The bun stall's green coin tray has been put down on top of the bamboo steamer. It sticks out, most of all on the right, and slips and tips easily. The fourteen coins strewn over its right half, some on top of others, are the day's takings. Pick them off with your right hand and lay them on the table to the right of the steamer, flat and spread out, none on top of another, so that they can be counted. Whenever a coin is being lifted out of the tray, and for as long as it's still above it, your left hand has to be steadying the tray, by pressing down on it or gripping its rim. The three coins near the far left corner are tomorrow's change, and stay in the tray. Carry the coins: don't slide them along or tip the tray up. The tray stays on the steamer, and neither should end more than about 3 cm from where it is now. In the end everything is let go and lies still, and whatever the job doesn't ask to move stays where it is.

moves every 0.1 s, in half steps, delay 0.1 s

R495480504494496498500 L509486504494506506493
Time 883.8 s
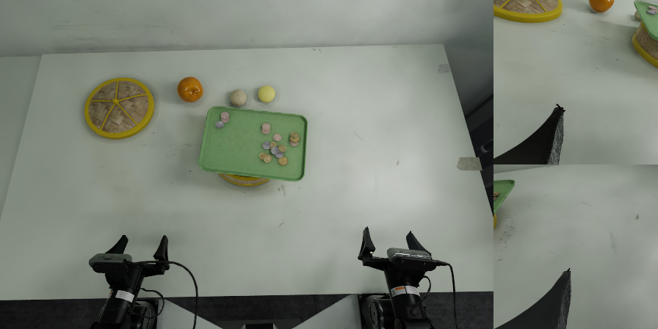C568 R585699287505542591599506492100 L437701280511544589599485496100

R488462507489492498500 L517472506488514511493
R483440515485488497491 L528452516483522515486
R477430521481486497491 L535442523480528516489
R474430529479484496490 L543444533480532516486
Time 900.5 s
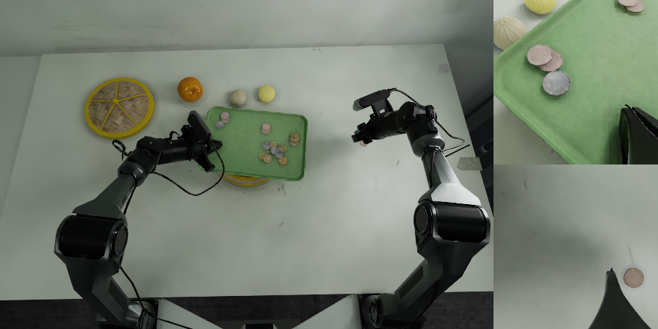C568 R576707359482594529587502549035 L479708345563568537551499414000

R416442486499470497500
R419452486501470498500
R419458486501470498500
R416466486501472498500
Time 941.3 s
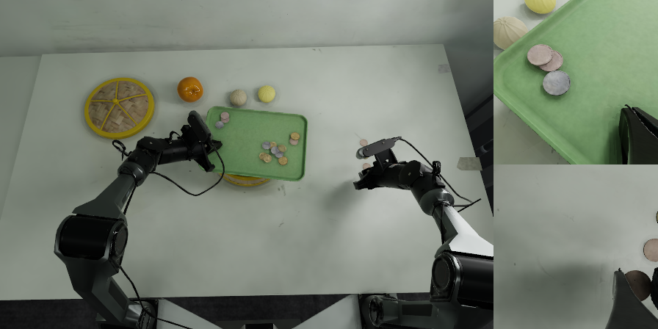C568 R584718330485593535591500542023 L479708345563568537551499414000

R529546492
R515546495
R508540498
R504524500499502502514
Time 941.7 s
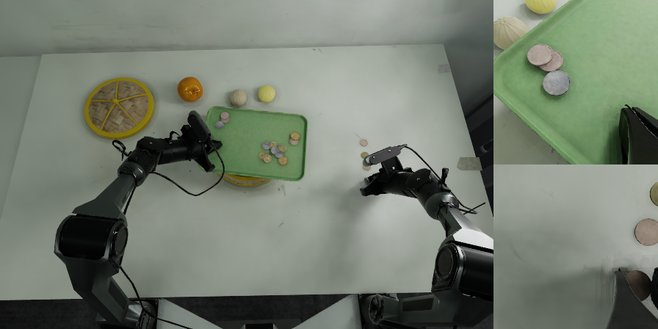C568 R587725329484592535591499542023 L479708345563568537551499414000

R503512499499502502511
R503506499
R501506498
R501506498
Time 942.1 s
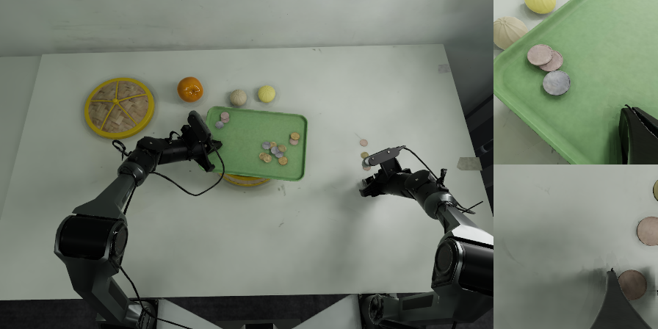C568 R587725329485592535591499542034 L479708345563568537551499414000

R501504498
R498472499
R497438498
R473404509498494503500
R450388518495484504500
R431400527493476503500
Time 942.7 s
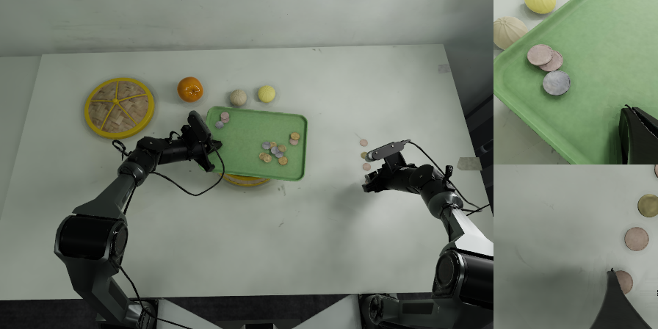C568 R584713331483592535590499544034 L479708345563568537551499414000

R423414527491474503500
R422436526491474503500
R423450527491476503500
R426464526491478503500
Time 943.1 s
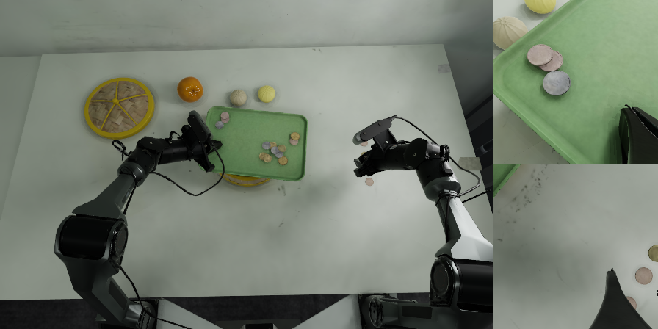C568 R571700337477593530582501558034 L479708345563568537551499414000

R426476526491478503504
R424482529492478502500
R424486529492478502500
R421490530492480502500
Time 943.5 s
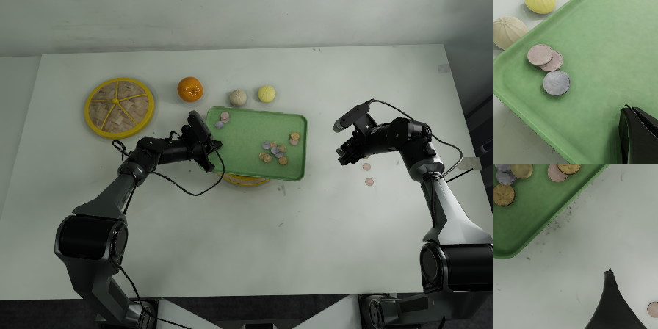C568 R558696343473593525574503568038 L479708345563568537551499414000

R421494530492480502500
R423496531492480502500
R429496528492480502500
R434496524492482502500
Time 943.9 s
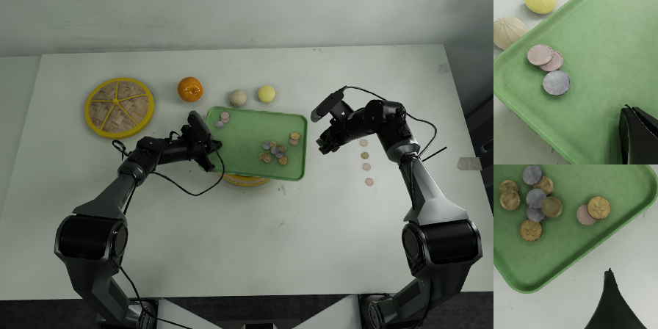C568 R545696350470593519565506576038 L479708345563568537551499414000

R441500521499486502500
R448504519505488503500
R460504514508492503500
R470510514503494502500
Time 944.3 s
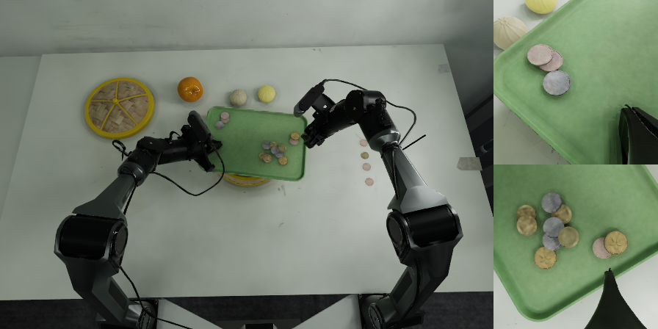C568 R537696353468593518560505580038 L479708345563568537551499414000

R476514511496494502500
R481518507492494502500
R483518501490494501500
R486512496493494500500
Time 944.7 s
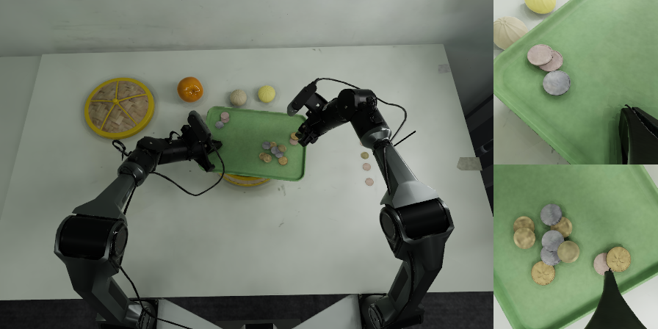C568 R534699355468593516558506581038 L479708345563568537551499414000

R487510494493496500500
R491512496494496501500
R493516496494496501500
R493516496494498501500
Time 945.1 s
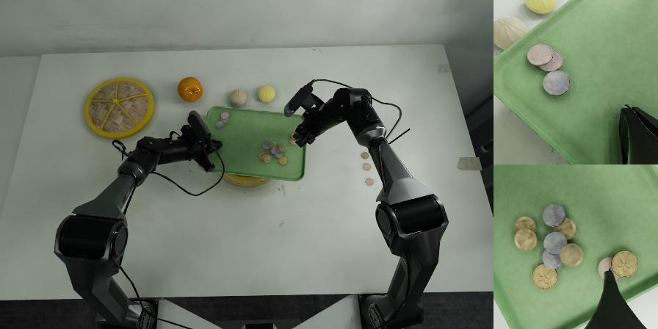C568 R533701355468594514557507582038 L479708345563568537551499414000

R493510496494498501500
R493506496
R493502496
R493500496
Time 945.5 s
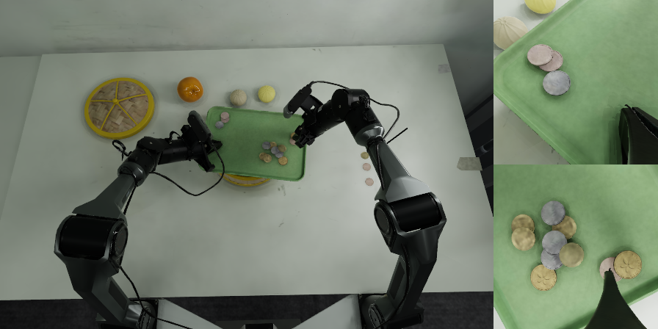C568 R533703355469594513557508582038 L479708345563568537551499414000

R493498496
R496500495
R496500495
R496500495
R496500495
R496500495
R497500498
hold
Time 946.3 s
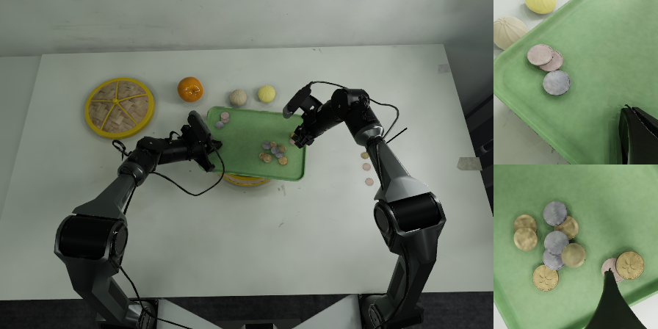C568 R533703354468594512557509582038 L479708345563568537551499414000

hold
hold
hold
R494512506502498501505
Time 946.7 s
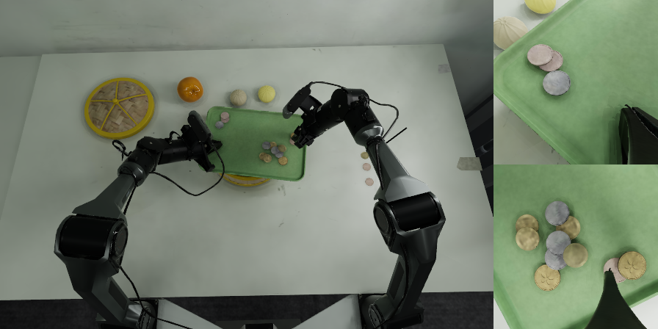C568 R532703354468594511557510582038 L479708345563568537551499414000

R489526510500498500505
R489534510
R491536511
R493528510
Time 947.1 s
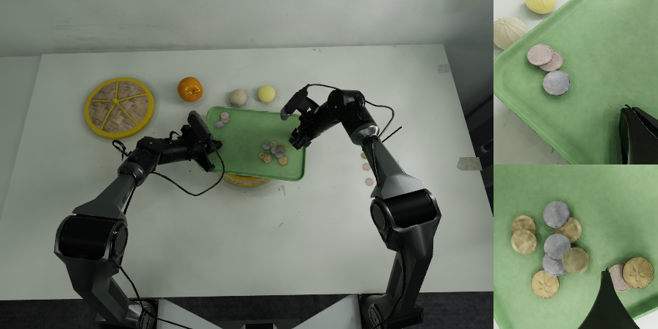C568 R531707355468594510556511582042 L479708345563568537551499414000

R497524505
R499516502502502501495
R499510502502500501495
R500508500500500500495
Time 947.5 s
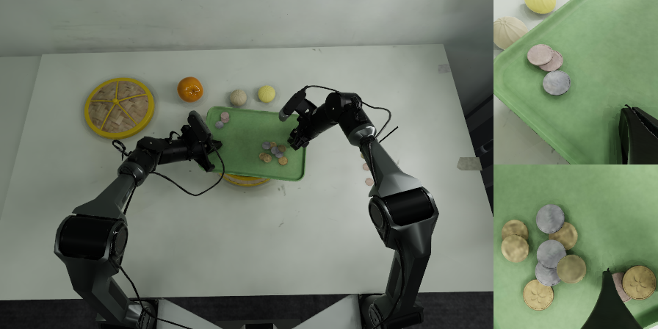C568 R530709356467594511556510582038 L479708345563568537551499414000

R501508498500500500495
R501508498500500500495
R501508498500500500495
R504506498500500500495
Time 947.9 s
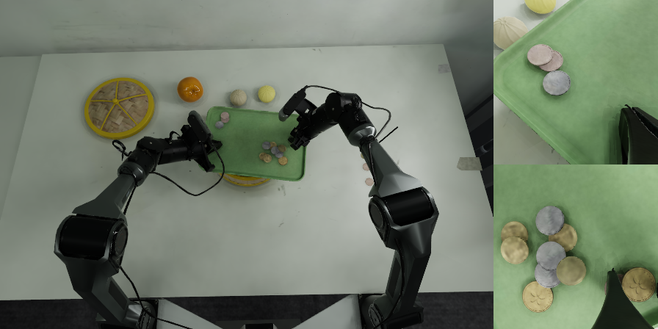C568 R530709356467594511556510582031 L479708345563568537551499414000

R504506498500500500495
R504506498498502499495
R504506498498502499495
R504482498501502498495
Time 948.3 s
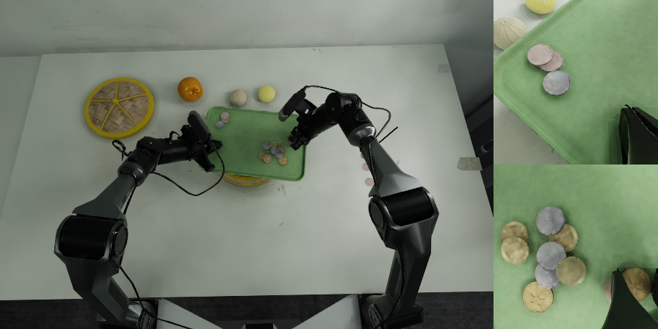C568 R530709356467594511556510583025 L479708345563568537551499414000

R504458498503500499495
R501438498506500502495
R503424499511502502508
R504448500507502500500
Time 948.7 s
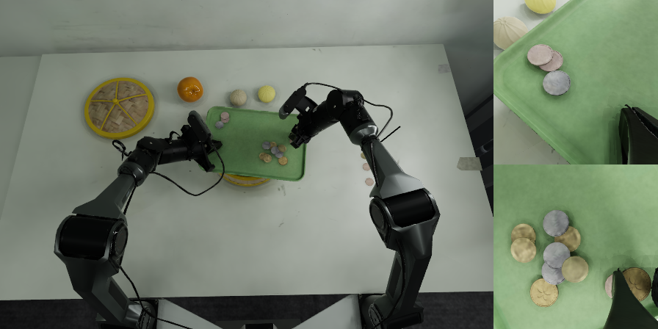C568 R530703355466593512555510583024 L479708345563568537551499414000

R504478500
R506500499498502496500
R506510499496502495500
R506514499496500495500
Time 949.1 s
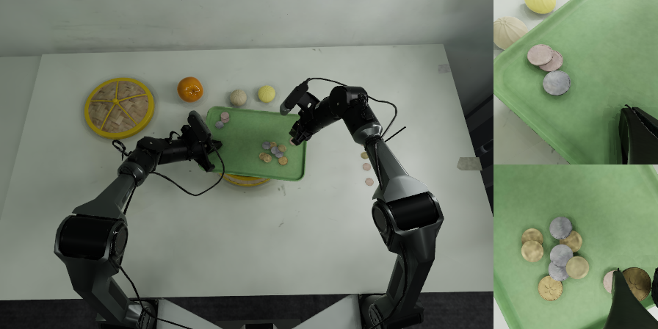C568 R530701355466593513556509582024 L479708345563568537551499414000

R507514500
R506508502
R506504502
R506502502
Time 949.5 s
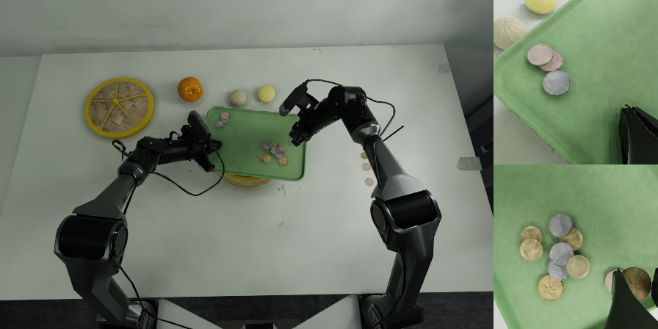C568 R530702355466593511556510582024 L479708345563568537551499414000

R506502502
R506502502
R506502502
R504502500
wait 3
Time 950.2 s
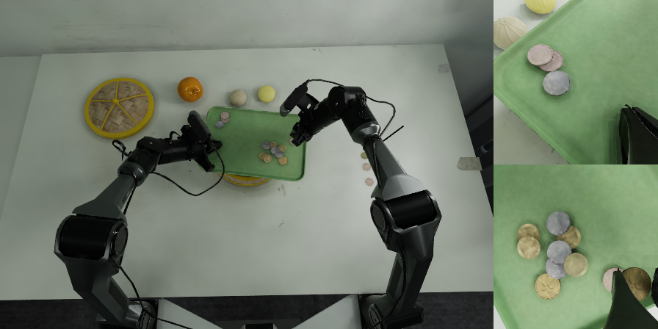C568 R531702355468594512556509583024 L479708345563568537551499414000

hold
R525496509501504498500
R551492516503506499500
R573494523506508499500
R589494529507510497500
R590500530505508496500
R588504530505506496500
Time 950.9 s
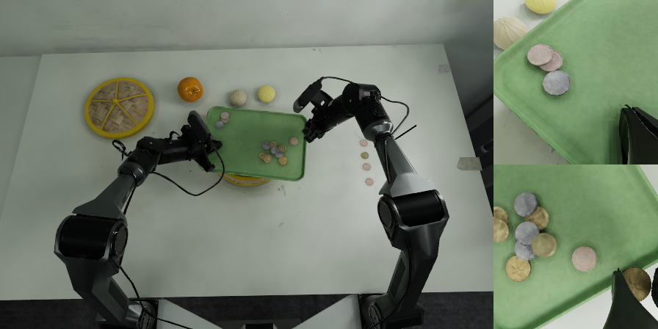C568 R543703359469594514560508579024 L479708345563568537551499414000

R585516531505506496500
R581530529504506498500
R579540529505506496500
R578546531505508496500
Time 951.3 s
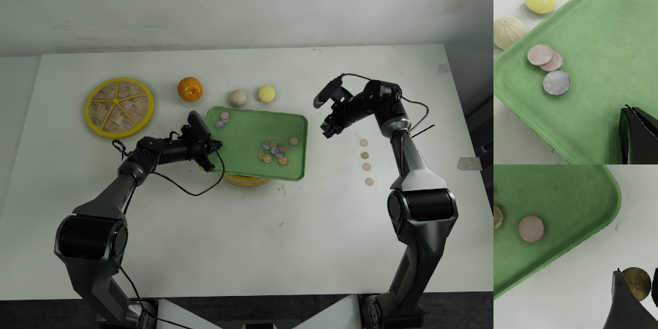C568 R556706364472594517563505578024 L479708345563568537551499414000

R574550529505508496500
R575552527505508496500
R572552525507508497500
R567554524507508497500
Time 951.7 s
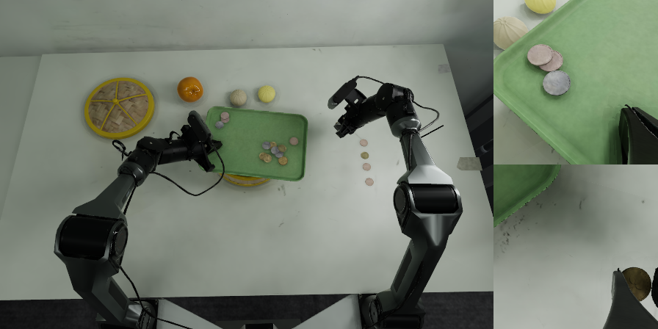C568 R567715368475595520566502575025 L479708345563568537551499414000

R551556521506506499500
R535556516
R518548509
R508540505
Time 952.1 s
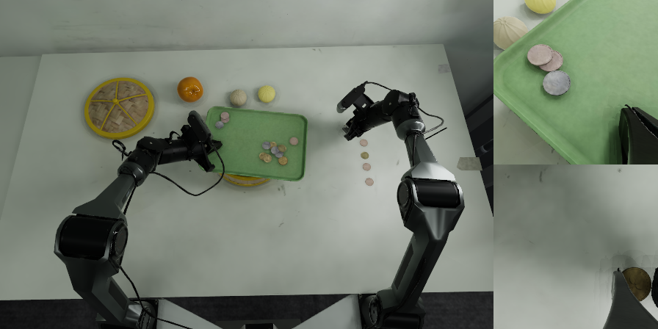C568 R574724370476595521568500574025 L479708345563568537551499414000

R504524505502502501514
R504510505502502501511
R505504503
R505500503
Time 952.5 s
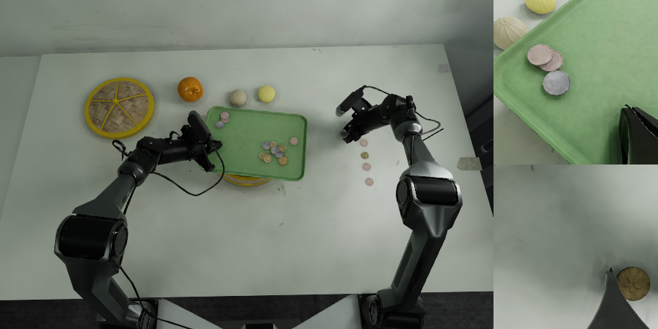C568 R574727370476595521568500574036 L479708345563568537551499414000

R504500505
R505500503
R502468501
R500434500
R477400488
R456378476502500501500
R436388466500498500500
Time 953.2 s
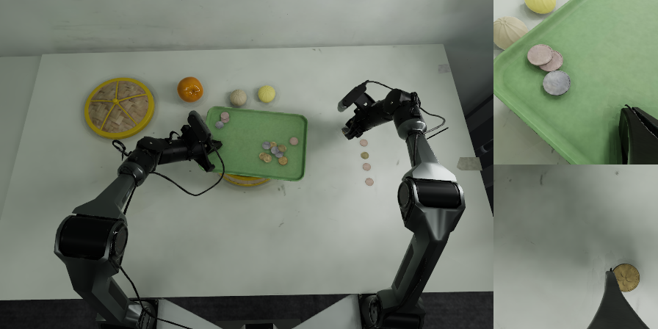C568 R572715369476595522568500573036 L479708345563568537551499414000

R425406461
R425428461498498499500
R430442462
R431454460499500497500
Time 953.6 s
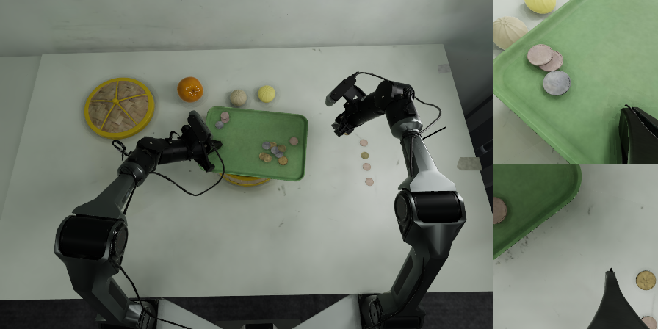C568 R559702363476595521567501575036 L479708345563568537551499414000

R432462458
R429470459497500498500
R427476458
R429482459
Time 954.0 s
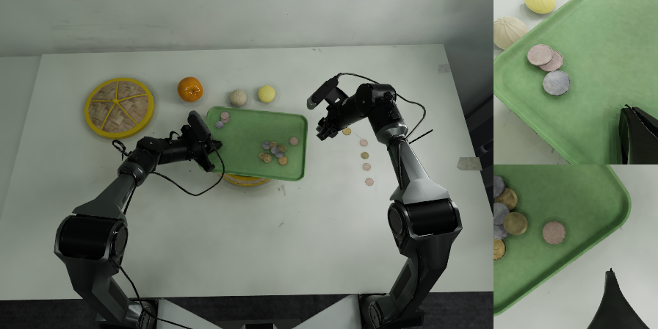C568 R546698357477595519566501575036 L479708345563568537551499414000

R435486460498500499500
R454488472
R466498483
R473506487
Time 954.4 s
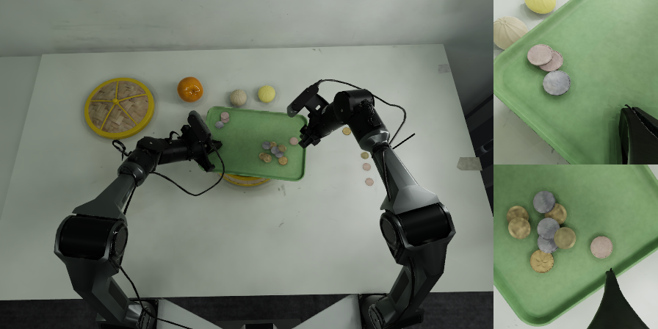C568 R537697351478596517565501576036 L479708345563568537551499414000

R477510492
R477508495
R484502499
R492502502
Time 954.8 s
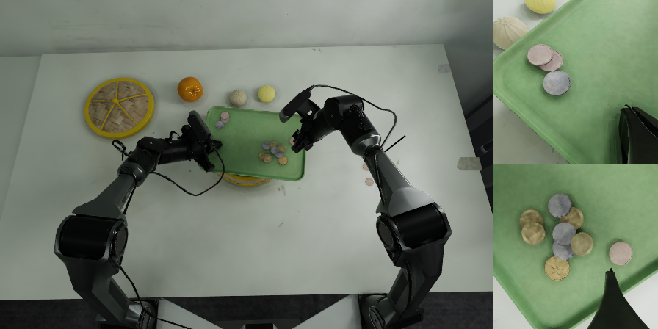C568 R533700350478596517565502576036 L479708345563568537551499414000

R495506504
R497510505
R495512504
R494514506
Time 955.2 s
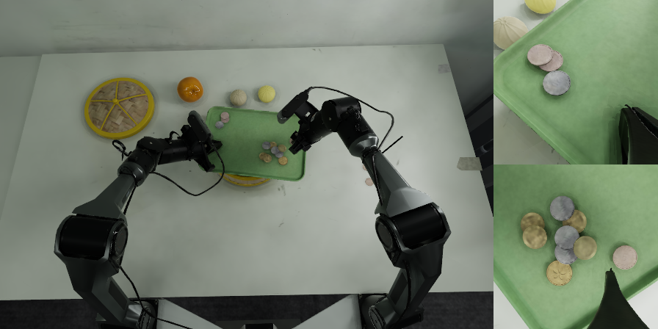C568 R532701350478596518566501575036 L479708345563568537551499414000

R495512504
R498510503
R499508502
R499506502
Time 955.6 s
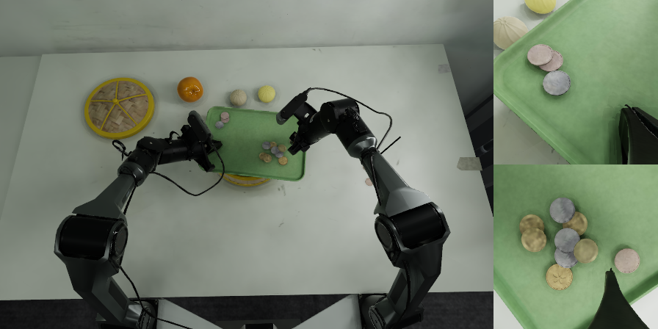C568 R532702350478596518566501575036 L479708345563568537551499414000

R498504503
R498504503
R498504503
R498504503
R498502503
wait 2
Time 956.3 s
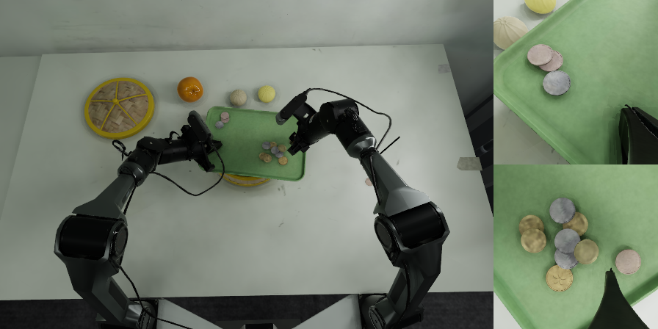C568 R532702350478596518566501575036 L479708345563568537551499414000

hold
R495516508
R490530515
R490538515
R492538512
R496528507
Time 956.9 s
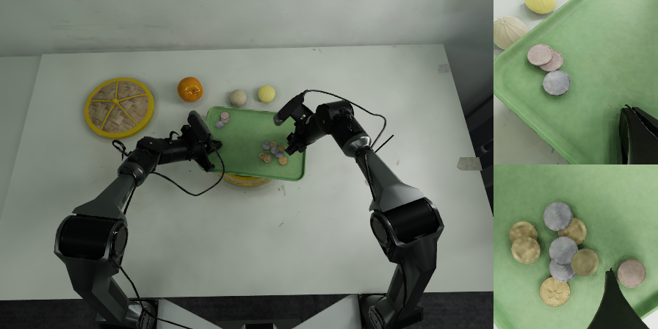C568 R531708352479596518566500575036 L479708345563568537551499414000

R496524502
R497514501500498500495
R498506499500498500495
R499506497498498499495
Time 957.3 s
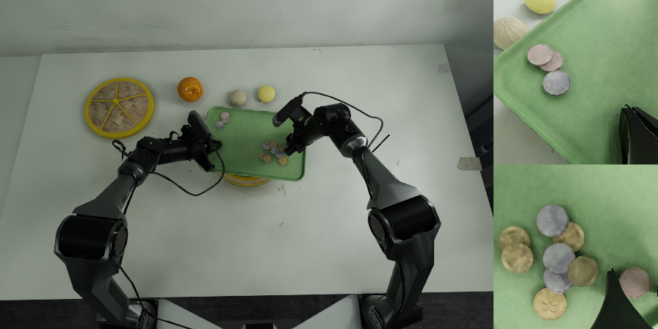C568 R530710353479596519566500575031 L479708345563568537551499414000

R501506498498498499495
R501506498498500499495
R501506498498500499495
R501506498498500499495
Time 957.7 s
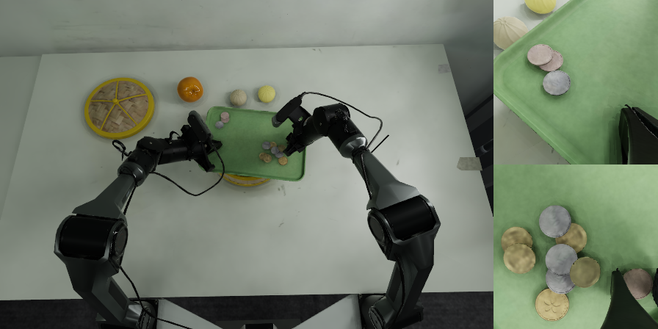C568 R530710353478596519566500575024 L479708345563568537551499414000

R503506499498500499495
R503482499500500500495
R503458499500498500495
R503438499502498501508
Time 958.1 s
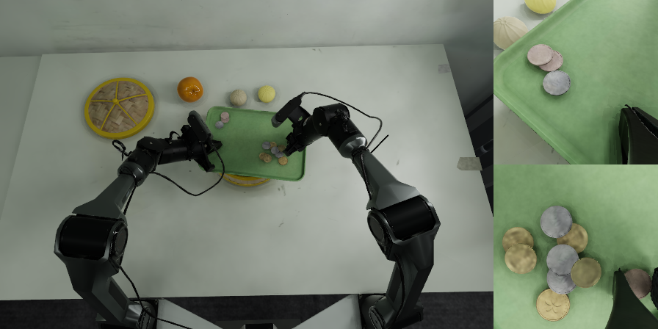C568 R530708353478596519566500575023 L479708345563568537551499414000

R504426498
R504450498
R505476496
R505496496498502499500
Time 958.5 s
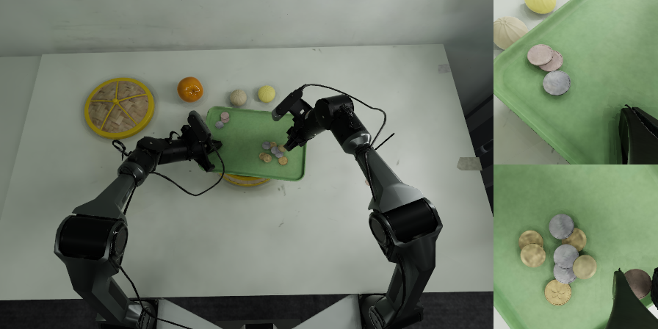C568 R529702353478596519565500576023 L479708345563568537551499414000

R507504497
R507508497
R505508496
R504506498
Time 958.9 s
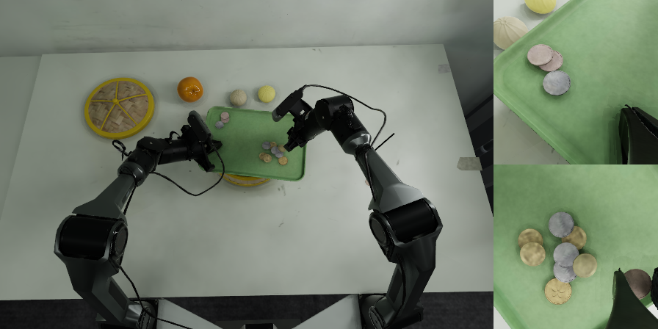C568 R530703352478596518566500576023 L479708345563568537551499414000

hold
hold
R503498502
R504498500
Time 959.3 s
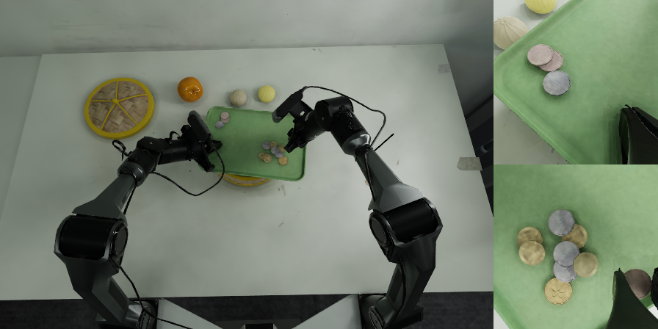C568 R530703352479596518566500575023 L479708345563568537551499414000

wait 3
R502496501
R500496500
R500496500
R500496500
R502496501
R527492506
R552488508
R576488511500498500500
R587488513
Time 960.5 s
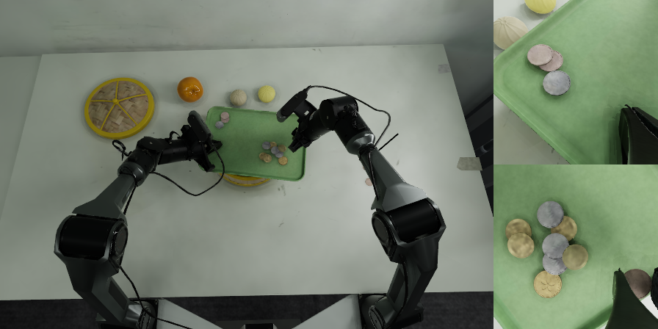C568 R536703354480596519566499575023 L479708345563568537551499414000

R587498509
R584506506
R579518506497496501500
R577526507
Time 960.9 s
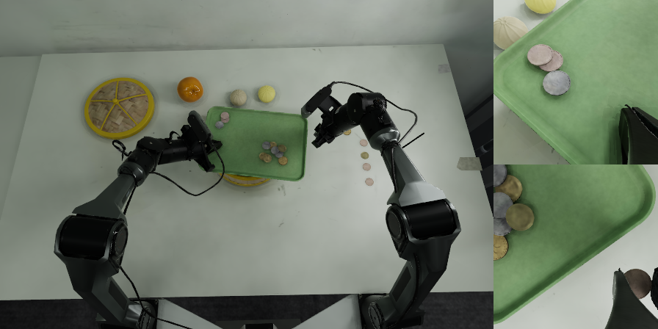C568 R551704356480596519565499576023 L479708345563568537551499414000

R571536508
R570546509499496502500
R568554513
R568556513
